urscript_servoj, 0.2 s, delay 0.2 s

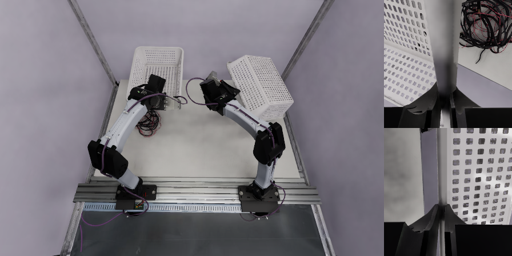R joints 36 109 96 -29 69 -29, 441 -188 279, 77 -60 -23, -6 -42 91, 8. L joints -22 91 93 -60 -13 72, 381 229 258, 57 1 -82, -82 2 -57, 8. Camera -174 28 972, 50 0 -87, 1 -100 0
servoj([0.6335, 1.9005, 1.6810, -0.5030, 1.2078, -0.5072]) # right
rq_move(232) # right
servoj([-0.3914, 1.5858, 1.6227, -1.0433, -0.2309, 1.2649]) # left
rq_move(233) # left

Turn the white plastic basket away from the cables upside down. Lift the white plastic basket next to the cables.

servoj([0.6458, 1.9765, 1.7694, -0.7356, 1.3044, -0.5543]) # right
rq_move(255) # right
servoj([-0.3935, 1.5778, 1.6239, -1.0175, -0.2402, 1.2581]) # left
rq_move(255) # left
